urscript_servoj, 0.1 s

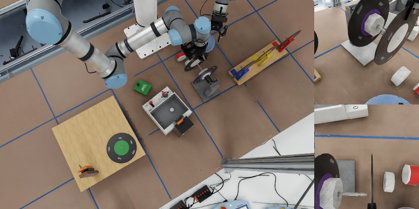R joints 24 -23 90 -110 104 162, 376 132 215, 2 7 -100, -100 -3 -3, 3. L joints -9 -71 -122 -154 -68 -38, 302 302 152, 50 -44 -74, -66 -76 0, 75. Camera 787 -377 1445, -22 13 -97, 50 86 0
servoj([0.4156, -0.4086, 1.5658, -1.9154, 1.8074, 2.8356]) # right
rq_move(246) # right
servoj([-0.1488, -1.2444, -2.1375, -2.6938, -1.1862, -0.6610]) # left
rq_move(36) # left

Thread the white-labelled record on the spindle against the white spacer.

servoj([0.4278, -0.4018, 1.5517, -1.9119, 1.8162, 2.8270]) # right
rq_move(255) # right
rq_move(34) # left
